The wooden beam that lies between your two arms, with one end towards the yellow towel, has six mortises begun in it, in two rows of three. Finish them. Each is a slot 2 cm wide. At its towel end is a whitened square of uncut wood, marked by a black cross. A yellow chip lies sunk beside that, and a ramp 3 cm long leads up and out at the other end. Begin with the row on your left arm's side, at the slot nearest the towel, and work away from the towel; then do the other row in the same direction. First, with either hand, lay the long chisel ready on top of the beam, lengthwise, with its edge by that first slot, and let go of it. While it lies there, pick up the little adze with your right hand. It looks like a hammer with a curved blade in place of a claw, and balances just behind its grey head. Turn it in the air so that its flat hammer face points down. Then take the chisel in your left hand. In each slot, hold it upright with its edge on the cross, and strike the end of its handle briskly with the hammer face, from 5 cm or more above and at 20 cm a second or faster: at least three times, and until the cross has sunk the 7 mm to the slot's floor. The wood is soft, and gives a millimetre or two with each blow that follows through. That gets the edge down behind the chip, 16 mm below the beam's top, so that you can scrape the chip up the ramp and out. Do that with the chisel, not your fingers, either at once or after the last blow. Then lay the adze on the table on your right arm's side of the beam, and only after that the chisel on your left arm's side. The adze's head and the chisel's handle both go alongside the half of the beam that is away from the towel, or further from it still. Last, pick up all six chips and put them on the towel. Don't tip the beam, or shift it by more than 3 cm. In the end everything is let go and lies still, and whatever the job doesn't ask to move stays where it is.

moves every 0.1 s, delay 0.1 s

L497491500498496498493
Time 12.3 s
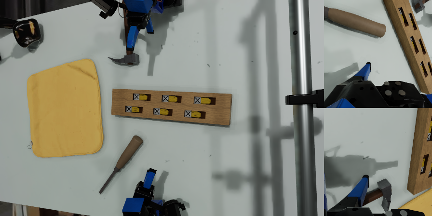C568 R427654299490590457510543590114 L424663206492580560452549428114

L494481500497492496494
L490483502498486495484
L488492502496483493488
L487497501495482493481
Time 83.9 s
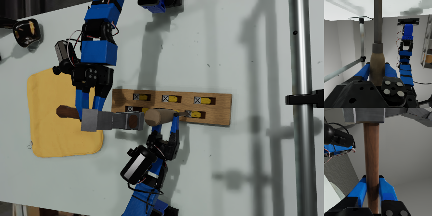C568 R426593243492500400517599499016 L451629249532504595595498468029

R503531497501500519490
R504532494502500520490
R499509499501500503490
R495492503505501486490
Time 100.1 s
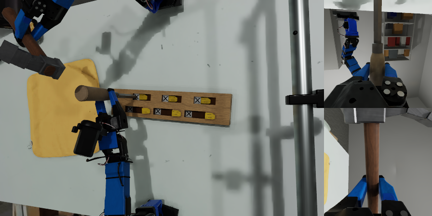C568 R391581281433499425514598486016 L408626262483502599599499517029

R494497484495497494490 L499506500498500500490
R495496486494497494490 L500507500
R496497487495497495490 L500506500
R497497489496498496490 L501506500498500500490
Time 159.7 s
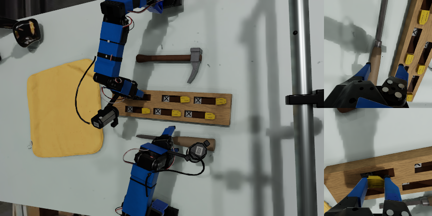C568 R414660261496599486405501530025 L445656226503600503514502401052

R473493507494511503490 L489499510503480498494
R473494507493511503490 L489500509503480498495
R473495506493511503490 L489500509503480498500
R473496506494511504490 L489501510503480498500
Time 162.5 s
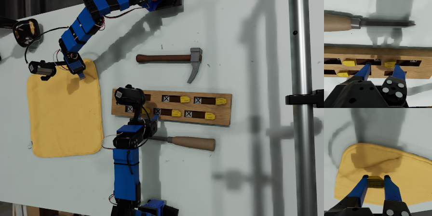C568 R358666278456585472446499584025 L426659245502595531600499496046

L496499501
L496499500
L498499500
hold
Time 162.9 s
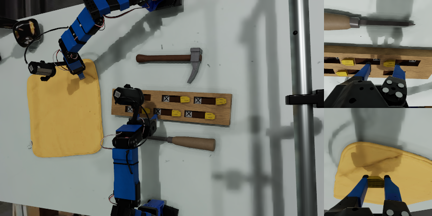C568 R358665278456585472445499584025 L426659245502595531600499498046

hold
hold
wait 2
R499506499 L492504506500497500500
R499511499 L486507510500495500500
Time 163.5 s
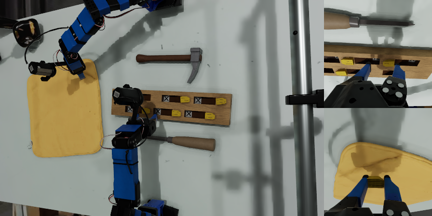C568 R358665278455585471445499584025 L424659247501594534600499500046

R501511500 L489506507499496500500
R501507500500500499514 L495507504498498500500
R500503501500500499513 L496511503497498500500
R501503501501500499511 L497510501497499500500
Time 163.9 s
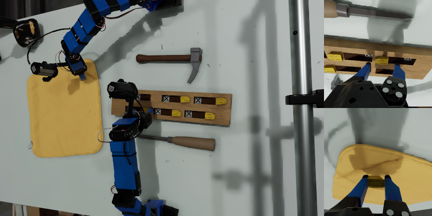C568 R357668278455584471445499584034 L421663250500595531600499505046

R501503501 L499507500
R501503501 L500508499498500500500
R501503501 L500509499497500500500
L500508499
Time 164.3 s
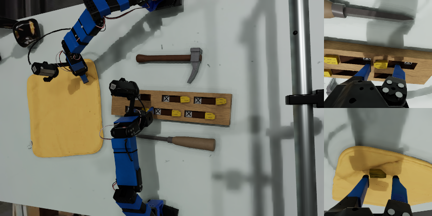C568 R358668278455585471445499584036 L420666250500596528600499505046

L497503499499499500478
L494501500499498500478
L495501499499498500462
L496499500501499500466
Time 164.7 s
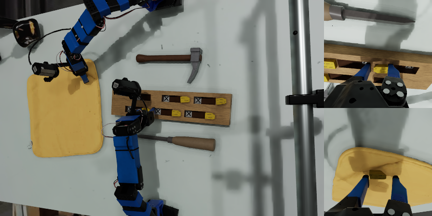C568 R358668278455585471445499584036 L420667249500596527600499505035

L496500500500499500466
L496500500500499500466
L496500500
L496500500
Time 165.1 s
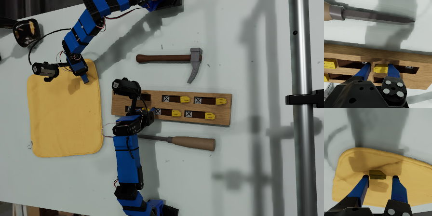C568 R358668278456585471445499584036 L420667249500596527600499505035

L496500499
L497500499
L497500500
L497500500
L498500500
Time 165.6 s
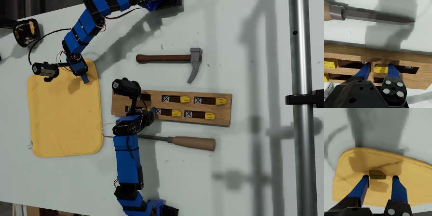C568 R358668278456585471445499584036 L420667249500596527600499505035

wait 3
L499489500503499500490
L499478501506499501490
L501479496505500501514
L515493492500505500517
L518500492498506500513
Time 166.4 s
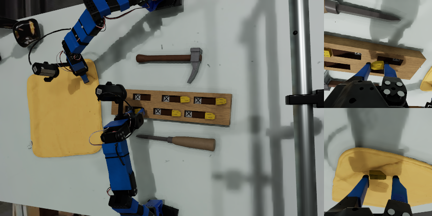C568 R358668278456585471445499584036 L415660248497594533599499512034

L517498495500506500500
L517497496500506500500
L517498495499506500500
L517498495500506500500
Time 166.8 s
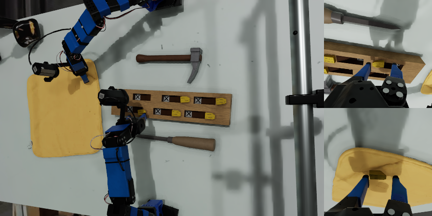C568 R358668278456585471445499584036 L416660245498595532599499511041

L516499497500506500500
L515500499500506500500
L514499501500506500500
L514499502500506500500
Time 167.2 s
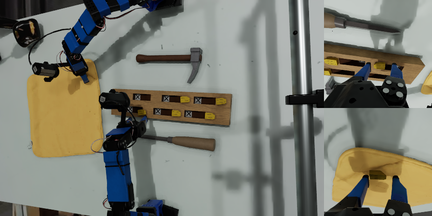C568 R358668278456585471445499584036 L417660243498595532599499510041

L514499502500505500500
L515500501499505500500
L508500500499503500500
L505500500
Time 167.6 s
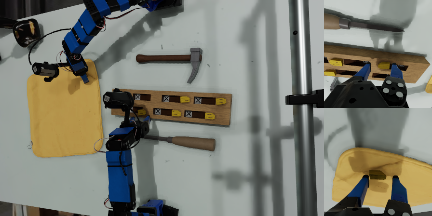C568 R358668278456585471445499584036 L420660244499595532600499507041

L503499501
L502499500
hold
hold
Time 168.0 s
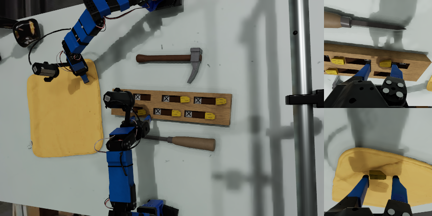C568 R358668278456585471445499584036 L420659244499594534600499506041

hold
hold
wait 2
L493505506499497500500
L486508511498495500500
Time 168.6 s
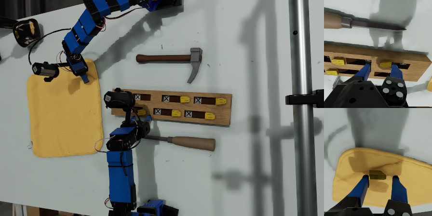C568 R358668278456585471445499584036 L420659245499595533600499505041

L487506509498495500500
L489506506499496500500
L493509505499497500500
L492509502498497500500
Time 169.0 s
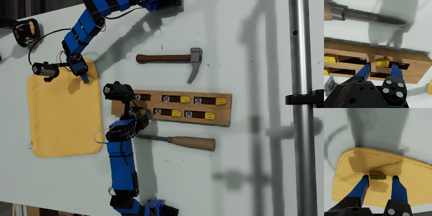C568 R358668278456585471445499584036 L418664248499596529600499509041

L494507501
L495507500499498500500
L495508500
L495508500499498500500
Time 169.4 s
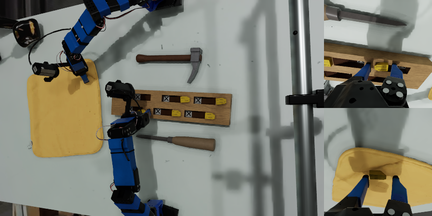C568 R358668278456585471445499584036 L417666248499597526600499509041

L493503501500497500483
L491502500500496500483
L493503499500497500465
L496502499500498500473
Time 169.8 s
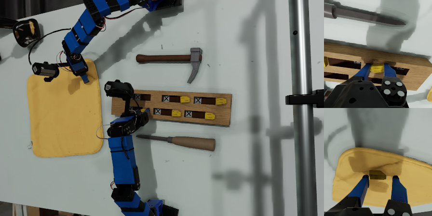C568 R358668278456585471445499584036 L416667249498596527599499511026

L496502499500498500475
L496502498499498500475
L496502499499498500475
L496502499
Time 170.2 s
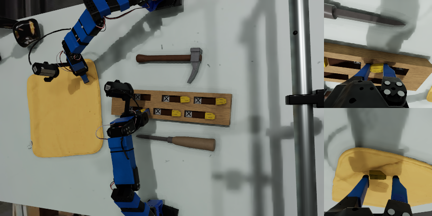C568 R358668278456585471445499584036 L416667249498596527599499511025

L496502499
L497501499
L498501500
hold
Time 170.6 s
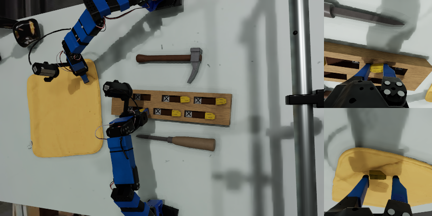C568 R358668278456585471445499584036 L415667249498596528599499512025

hold
hold
hold
hold
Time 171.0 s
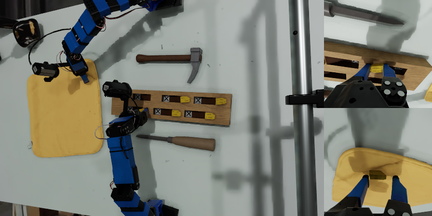C568 R358668278456585471445499584036 L415667249498596528599499513025

hold
R505488499500499499500 L497488498502499500490
R511475499 L493475496505497501490
R522477498501496498500 L483476492505493501490
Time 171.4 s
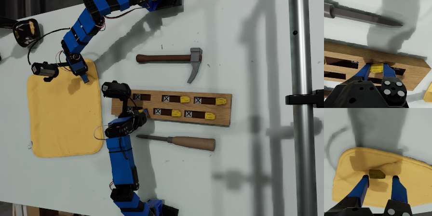C568 R359666278456585471445499583036 L414665248498596527599499514025

R532488498502494496500 L476482490505491501490
R536494497502493496500 L473489487503489501490
R535493497502493496500 L473490488503489501490
R535493497502493496500 L472490489504489501490
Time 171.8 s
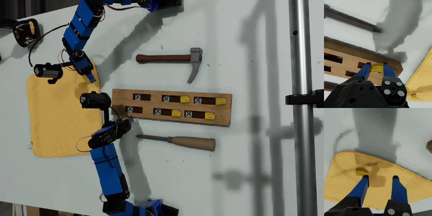C568 R374660276465589471436500577036 L401660241493596527595499531025

R536494497502492497500 L472491488504489502490
R536494497502491497500 L472494488504488502490
R535494496502490497500 L471496489504488502490
R535495495503489497500 L471498489504489503490
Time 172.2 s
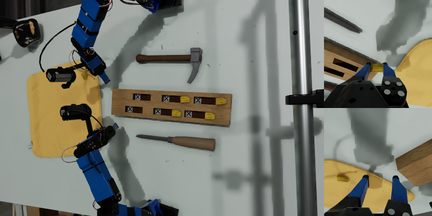C568 R388658274473591469426501568036 L389659234487596526587499548025

R536497495504489496500 L471499489504489503490
R536497494504488496500 L472502489503489503490
R536497493504487497500 L472505489503490503490
R535498492503486497500 L471504490504490504490
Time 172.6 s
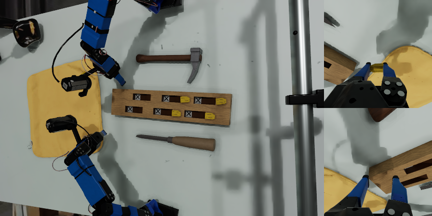C568 R403657271483594470415502553036 L377662228482595525577499563025

R535499491504486498500 L471505490504490504490
R535500491505486497500 L471505490504491504490
R534501489505485498500 L471505490503491504490
R533501487504486498500 L483500496503495504490
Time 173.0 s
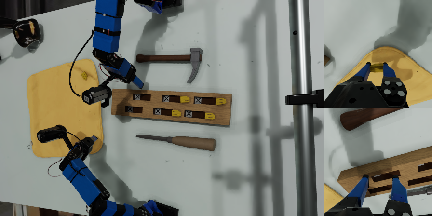C568 R418656267493596473406502533036 L364666223475594524566499575025

R533502487504486498500 L495495501502500503490
R530502487504488499500 L500494504502502503490
R526502489504490499500 L499494504502501503490
R520501492503492500500 L499493505502501503490
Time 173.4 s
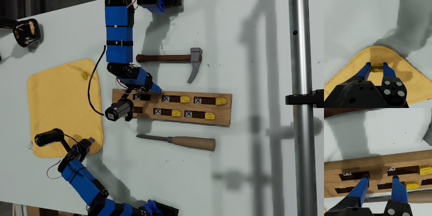C568 R429657262499598478402503518036 L363667222475594523565499576025

R511501496502496500500 L498493505502501503490
R509500496501497500500 L500496503
R510500496502497500500 L500498502
R510501496502497500500 L500498501
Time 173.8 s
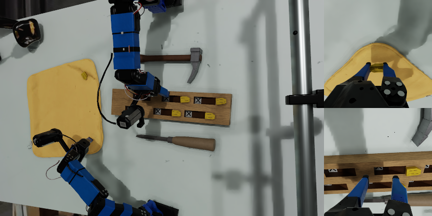C568 R435657260501598481400503509036 L363666222473593524565499576025

R508501497501498500500
R507500497501498500500
R507500497501498500500
R507501497501498500500
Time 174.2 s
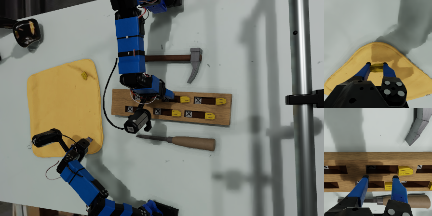C568 R438657258502598482400503505036 L362666222473593525565499576025

R507500498502498500500
R504500499
hold
hold
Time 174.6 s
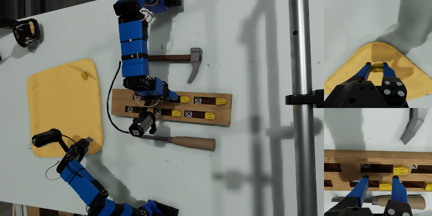C568 R439658258502599484400503503036 L362665222473593525565499576025

hold
hold
R509504499501497500500 L500505501
R518507497501493500500 L500508501499501499490
R521509498502492500500 L500511500
